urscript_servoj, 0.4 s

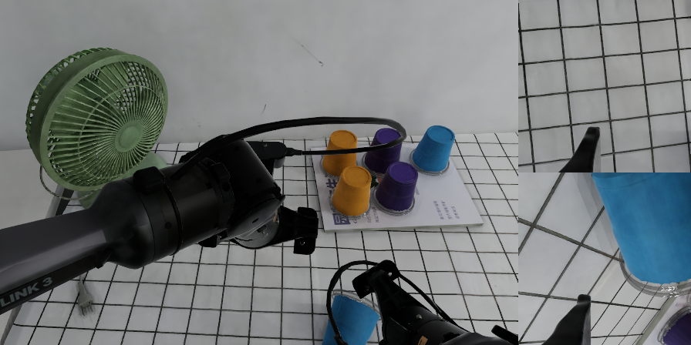R joints 64 80 -29 -60 37 -10, 206 -113 87, 60 10 -79, 65 51 56, 97. L joints -52 95 -72 18 53 -51, 290 46 156, 39 -9 -91, -14 -99 4, 87. Camera 13 37 584, 67 2 -74, 0 -100 -3
servoj([1.1104, 1.4041, -0.5099, -1.0458, 0.6380, -0.1671]) # right
rq_move(3) # right
servoj([-0.8997, 1.6572, -1.2640, 0.3215, 0.9314, -0.8916]) # left
rq_move(28) # left

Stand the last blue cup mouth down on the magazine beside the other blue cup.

servoj([1.3334, 1.5237, -0.6329, -0.9730, 0.8844, -0.2663]) # right
servoj([-0.8632, 1.6430, -1.2966, 0.3082, 0.9652, -0.8793]) # left
rq_move(26) # left
